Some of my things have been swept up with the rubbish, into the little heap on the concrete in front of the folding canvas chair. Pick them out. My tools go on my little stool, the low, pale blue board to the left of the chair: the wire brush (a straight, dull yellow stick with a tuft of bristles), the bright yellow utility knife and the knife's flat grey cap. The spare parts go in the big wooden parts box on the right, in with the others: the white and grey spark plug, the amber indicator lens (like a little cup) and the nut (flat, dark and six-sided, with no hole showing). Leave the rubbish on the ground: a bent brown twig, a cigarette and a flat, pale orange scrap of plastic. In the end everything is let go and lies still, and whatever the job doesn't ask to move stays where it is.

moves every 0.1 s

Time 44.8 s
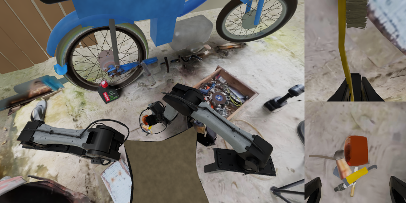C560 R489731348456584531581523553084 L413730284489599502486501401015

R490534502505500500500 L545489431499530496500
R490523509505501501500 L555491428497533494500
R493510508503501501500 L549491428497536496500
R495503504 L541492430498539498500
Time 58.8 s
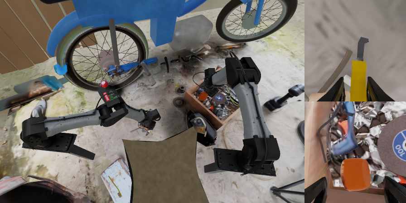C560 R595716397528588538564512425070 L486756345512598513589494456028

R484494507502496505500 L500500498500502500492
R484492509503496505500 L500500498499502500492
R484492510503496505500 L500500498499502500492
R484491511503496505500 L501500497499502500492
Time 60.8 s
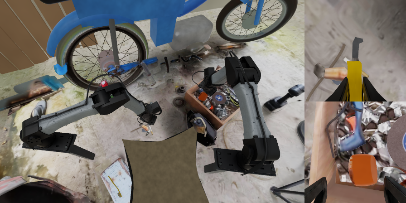C560 R592715399523589540566516427070 L489733345515598514588493454018

L488511494498499504500
L491508495499499503500
L492507496
L492507497
L492507496
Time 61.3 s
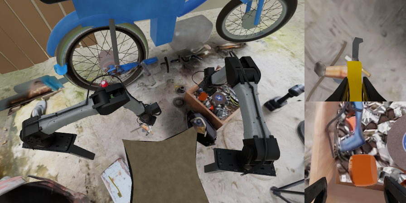C560 R592715399523588540566516427070 L488734345514598513588493454018

L493506497
L495504497
L498502499
hold
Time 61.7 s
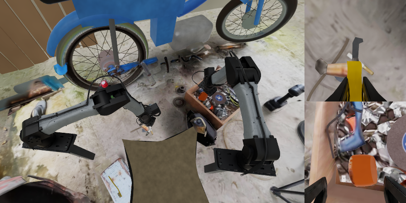C560 R592715399523588540566516426070 L486736344513598512588494454018

hold
hold
hold
hold
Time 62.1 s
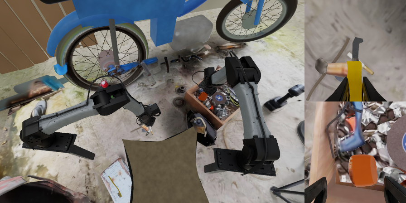C560 R592715399523588540566516426070 L486736344513598512589494454018

R486489501502498502495 L495487496502505496500
R472477502504497505495 L490474492504511493500
R453482489502494507492 L470473478505518494500
R441494477499493510492 L469470475506524492500
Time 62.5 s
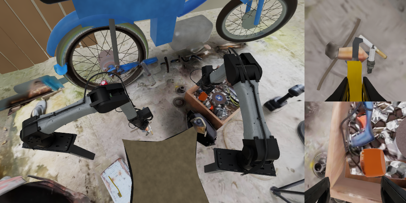C560 R583708399520587545568521430061 L474735337517598514584493447018

R433510460495491512492 L462474467506529492500
R430520449492491513492 L452482459505533495500
R429520447490492514492 L438492448503536498500
R428516450491492514492 L432498442502539500500
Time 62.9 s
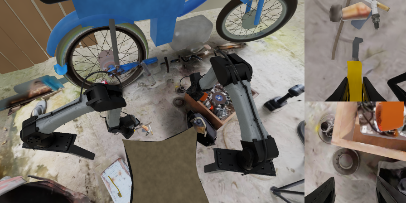C560 R560712384506591540573524436049 L454732323527595512565491424018

R427511454492492514492 L438498439502543499500
R428510453492492514492 L438500435502545500500
R433522441488493512492 L450497435502547499500
R440534431484493509492 L462495437502548497500
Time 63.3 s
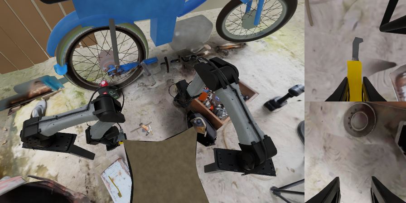C560 R536714370491593534577529442037 L435732304533594502526493404018

R441533431484493508492 L481493441502548495500
R443534430483493507495 L491492443502547494500
R446535429481493505500 L510487444502546491500
R446534432481493504500 L523484445502545489500
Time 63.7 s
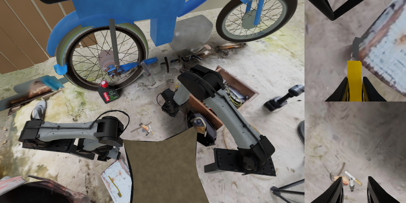C560 R514718353481596522581528448031 L430731285534593487476495403018

R444531438482493505500 L524486445501545490500
R444530439482493504500 L527486444501544489500
R451539440482493503500 L522502449500539491500
R457549440482493502500 L514517454500534494500
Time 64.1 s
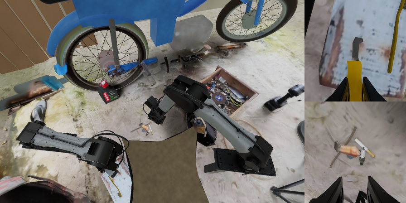C560 R490721339473596509584528454031 L433732269530592474437499423018

R477562452485496500500 L512523469500522496500
R495570463488498498500 L506526482499512497500
R506563477491500497500 L506521491499506498500
R509552485493500498500 L508516492498504498500
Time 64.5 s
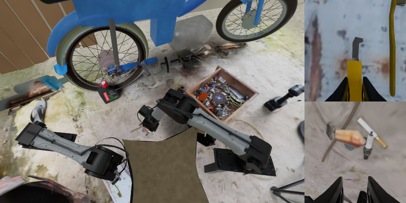C560 R482734333471596502585527455031 L434740264527592472428500431018

R509535489495500498500 L509506492498503498500
R510525490495500498500 L508500493498503498500
R514522488495500497500 L504499494498503499500
R517524485494500497500 L504499494498503499500
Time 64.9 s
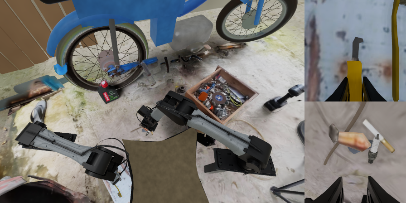C560 R480737334470595503585528455031 L435742264527592471428500431018

R519525484494500496500 L504499494498503499500
R519525484494500496500 L504499494498503499500
R518523485495500496500 L504499494498503499500
R513515489496500498500 L504499494498503499500
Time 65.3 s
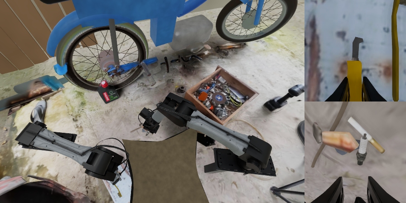C560 R483741331472596499585525454031 L435742264527592471428500431018

R505506496 L504499494498503499500
R500500500 L504499494498503499500
R498499501 L504499494498503499500
R499499501 L504499494498503499500
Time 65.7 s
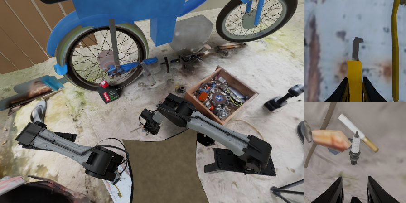C560 R484743329473596497586523454031 L435742264527592471428500431018

R499499502 L504499494498503498500
R499499502 L504499494498503499500
L504499494498503499500
L504499494498503499500
R500509499500500499500 L504499494498503499516
R500518497 L504499494498503499516
R501524496499501498500 L506499496499503498510
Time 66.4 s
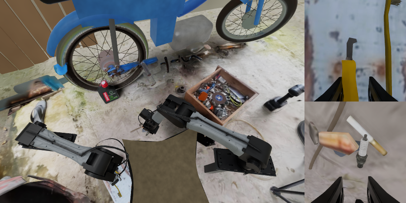C560 R482745331471596498585525454031 L433742262525592469427498432033

R505527493499502497500 L509499498500501497500
R504526494499502498500 L516490498500501495500
R500523495 L522481497500501493500
R497518496 L522472498499501493500
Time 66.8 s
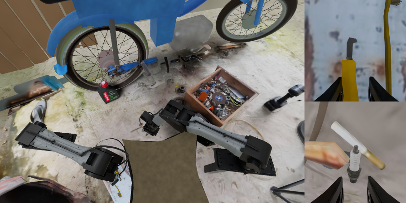C560 R483753330472596497584523452031 L433741262525592469426498432033

R495514497 L521463499499501493500
R495509497 L523459497499501492500
R495507497 L525458496499501491500
R497506496 L514474500499501495500
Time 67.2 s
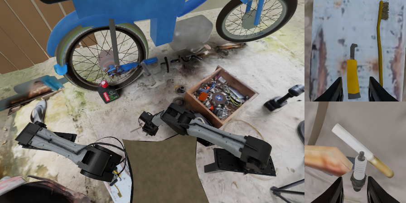C560 R481755331472596497584523451031 L435731262527591469426499433033

R498506495 L501491504501501498500
R500507495 L498497505
R501507495 L500497504
R502505495501500499500 L501496503
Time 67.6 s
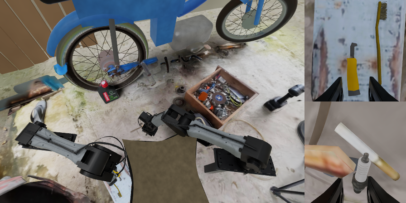C560 R480756331471596497584524451031 L434731262527591469426499433033

R501503495 L503496503
R503503494500500499495 L503496503
R503503494500500498495 L503496503
R504503495500500498492 L503497503
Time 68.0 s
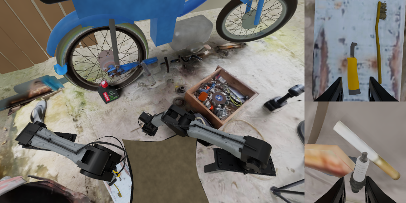C560 R480756330471596497584524451025 L434730263527591469425500434033

R503503496500500499492 L503498502
R503503496500500499492 L504498500
R503503496500500499492 L503498499
R503503496500499499495 L503498499
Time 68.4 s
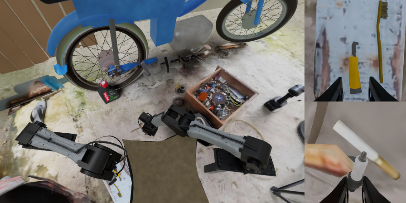C560 R480756330471596497584524451020 L434730263528591470425500434033

R503503496500499499495 L503498499
R491484505502499501506 L503498499
R479466513504500504500 L503499499
R479459513504500503500 L503499499
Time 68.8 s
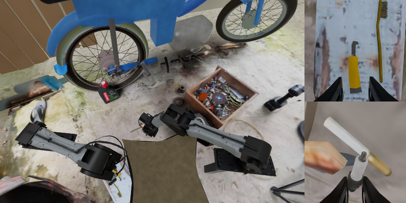C560 R482756328473596497584522451020 L434730263528591470425500434033

R476452517504500505500 L503499499
R473444521505500507500 L503499499
R474440521505500507500 L503499499
R479435519504500506500 L503499499
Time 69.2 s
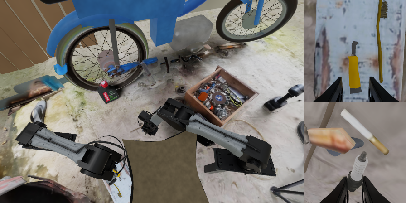C560 R481746328473596497584523452020 L434730263528591470425500434033

R482432517504500505500 L503499499
R480425519504500506500 L503499499
R477419521505500507500 L503499499
R489453513503500504500 L502499499
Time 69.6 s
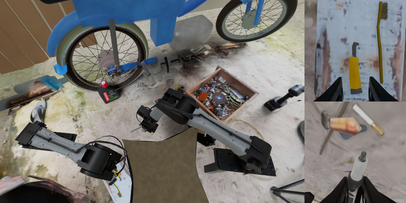C560 R480729329472596498584523452020 L434730263528591469425501434033

R504490503500500500500
R509506499
R509507499
R506504501
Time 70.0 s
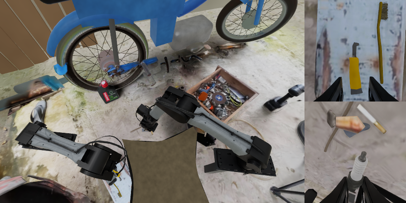C560 R480728329472596498584524452020 L434730263528591469425501434033

R505503502
R505503502
R504503502
R504503501
R503502501
hold
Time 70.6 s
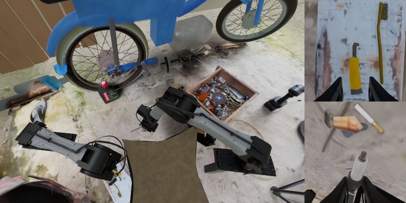C560 R481729328473596497585523452020 L434730263528591469425501434033

R500499502
R500499502
hold
hold
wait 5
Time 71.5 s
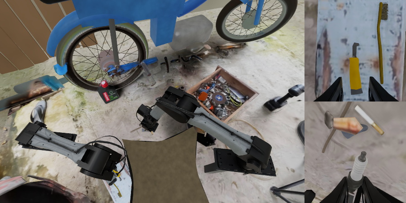C560 R481729329473596497585523452020 L434730263528591469425501434033

R507483514502501502500 L496500513497486503514
R515468528503503503500 L492500526495472505514
R537464535503504501500 L486502538494461508507
R541457545504504503500 L476507543493457512500
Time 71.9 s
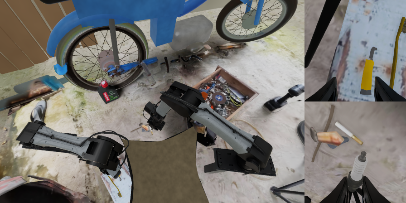C560 R495727332477597496583517447020 L438727270538588473446497416047

R547457546505503503500 L472509544493456514500
R555463543504502501500 L474507543492455513500
R560468537503501500500 L486502543491455510500
R562470536502500500500 L494499543491456507500
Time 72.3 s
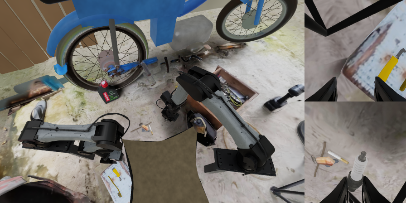C560 R518721343480598497579514441020 L437727284541590484492486401047

R563470536502500500500 L494500543490456507500
R564470537503500500500 L495500542490456507500
R566471536503500500500 L497499542490456507500
R567472535503500500500 L499499541490456507500
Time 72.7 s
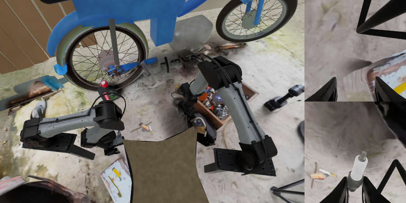C560 R544717351483598494575510435020 L437727298540591494539477411047

R569474534503500499500 L504498542490456506500
R571475534503500499500 L509499543491456504500
R571485528501500499500 L515498545491455503500
R572494525500500500500 L517498545491455503500
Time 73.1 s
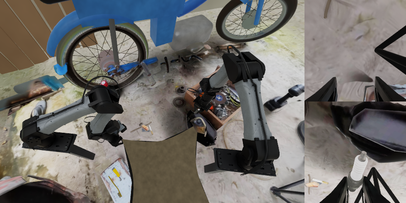C560 R570714355482598489571505429020 L440726312534594502576473440047

R574498524500500500500 L523496546491454502500
R576504518498501500500 L527496547492453501500
R576507512497501500500 L534494549492453500500
R575507514498501500500 L536494550492452499500
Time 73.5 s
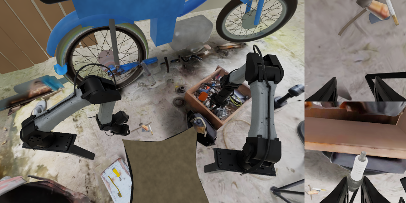C560 R596714359480597485565502424020 L449725325528596506595473484047

R572510515498501500500 L539493551492451499500
R570515515498502500500 L539492551492451499500
R548529509 L531505546491451502500
R527540504 L522518540490451504500
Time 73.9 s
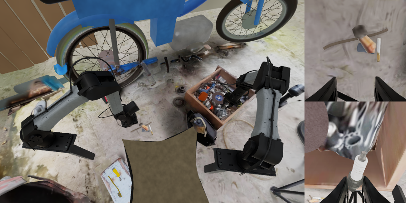C560 R618721363478596484560500420020 L463724340522597509592477532047

R507538499 L512539530492459504500
R496531500 L497561515493468506500
R497519505 L485564500494480507500
R499511511503499499500 L485554497496489506500
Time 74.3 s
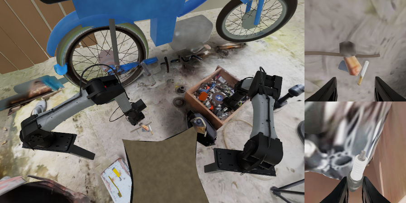C560 R619731360477596481561499421019 L468737347518598509579480558047

R499507511504499499500 L489532499498494504500
R498506509503499499500 L492518501500497503500
R498506508503499499500 L490513499500498503500
R498506508503499499500 L487514496499498504500
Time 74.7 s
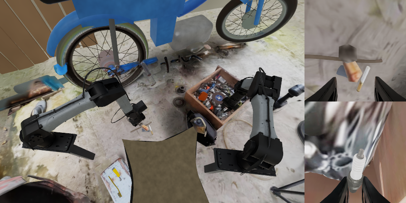C560 R619731360477596481561499421019 L469740348518598510577480561047

R498506508503499499500 L486514496499499504500
R498506508503499499500 L486514496499499504500
R498506507503499499500 L487513496499499504500
R497505506503499499500 L490509496499500503500
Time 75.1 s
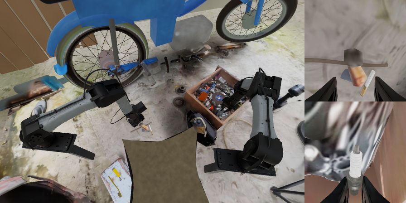C560 R620731362478596482562499421019 L467743347516598509577482561047

R496505504 L495504499
R494504501
R494504501
R494504501
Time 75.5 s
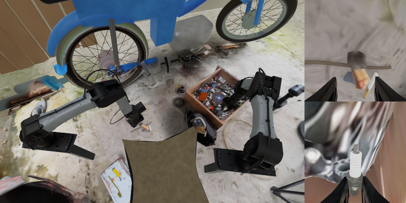C560 R620732362479596483562500421019 L466743347515598509577482562047

R494504501
R494504501
R494504501
R494504501
R494504501
R494504501
R494504501500499501514 L500508500
R494504501500499501511 L500516500
R493501498499499501505 L499521499
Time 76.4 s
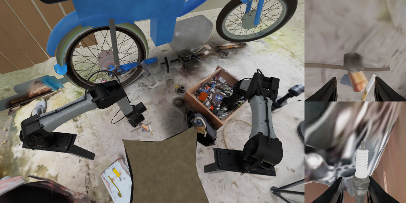C560 R619734363480597484562500422030 L467745348516598510577481561047

R497496499 L497523498
R506477511502501500500 L498522500
R512460522505501498500 L501520502
R513448523506501498500 L502516502
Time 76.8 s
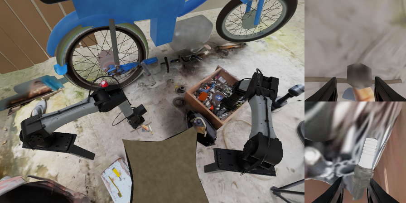C560 R618733362479596483563500422030 L467753348515598509577482561047

R514437524506501497500 L502513502
R513431522506501497500 L502509501
R511432516505501498500 L502507501
R509436512504501498500 L501505501
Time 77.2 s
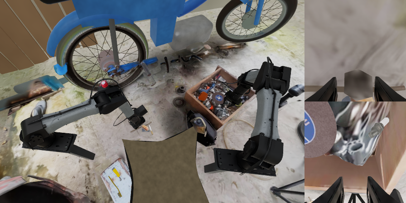C560 R619718366480597486563502422030 L468756349515598509577482561047

R509439512504501498500 L501505500
R504468499500501499500 L500505499
R499495488496501501500 L499505499
R498504485496501501500 L499503499
